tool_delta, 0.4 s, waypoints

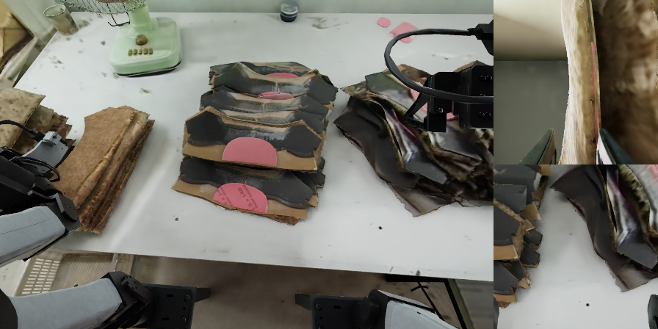R 282 254 210, 2 88 47, 100 1 -5, 98. L -521 383 231, -83 9 56, 9 100 -1, 29. Camera 552, -2 88 47, 100 2 0

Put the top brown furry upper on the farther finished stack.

R500500500 L492533479492500506501
